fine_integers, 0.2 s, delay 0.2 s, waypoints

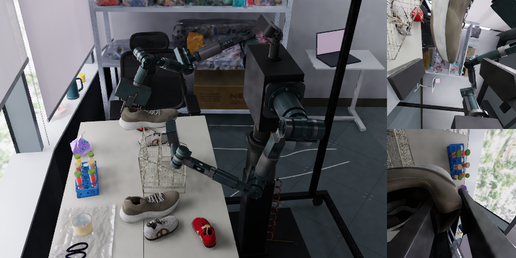R 655 -142 392, 43 -5 -90, 90 -2 43, 18. L 434 -40 352, -1 -100 -1, 16 -1 99, 79. Camera 500 1497 1386, -9 -82 -56, -99 11 0
65490,-14214,39200,19875,19250,3964,1841,43384,-3987,35222,15759,1191,-1288,7916

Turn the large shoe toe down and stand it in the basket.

65460,-14276,39270,19886,19251,3979,0,43244,-7107,34869,15814,1180,-1272,7980
